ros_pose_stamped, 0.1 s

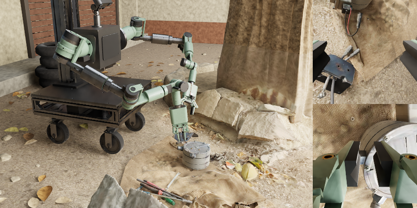R 515 -85 154, 13 6 -99, 87 46 14, 15. L 481 139 224, 3 -63 -78, -68 -58 45, 75. Camera 941 -1674 962, -32 88 -34, 94 34 0
right_pose: {position: {x: 0.5152, y: -0.0854, z: 0.1540}, orientation: {x: 0.515, y: 0.854, z: 0.059, w: 0.043}}
right_gripper: {position: 0.0155}
left_pose: {position: {x: 0.4807, y: 0.1388, z: 0.2240}, orientation: {x: 0.879, y: -0.339, z: 0.135, w: 0.307}}
left_gripper: {position: 0.0746}

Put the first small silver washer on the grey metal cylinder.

right_pose: {position: {x: 0.4986, y: -0.0762, z: 0.1338}, orientation: {x: 0.386, y: 0.917, z: 0.033, w: 0.092}}
right_gripper: {position: 0.0174}
left_pose: {position: {x: 0.4829, y: 0.1392, z: 0.2242}, orientation: {x: 0.879, y: -0.340, z: 0.136, w: 0.304}}
left_gripper: {position: 0.0754}
